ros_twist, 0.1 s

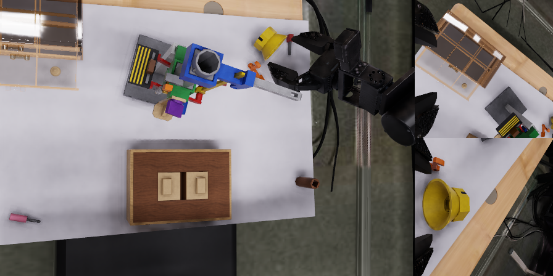R 534 -235 62, 50 51 -70, 71 -70 0, 82. L 480 359 326, 15 -32 -94, -82 -57 7, 65. Camera 292 202 876, 4 -30 -95, -1 -95 30

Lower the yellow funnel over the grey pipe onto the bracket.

right_twist: {linear: {x: 0.017, y: 0.017, z: -0.016}, angular: {x: 0.00, y: 0.00, z: 0.00}}
right_gripper: {position: 0.082}
left_twist: {linear: {x: 0.000, y: 0.000, z: 0.000}, angular: {x: 0.00, y: 0.00, z: 0.00}}
left_gripper: {position: 0.065}
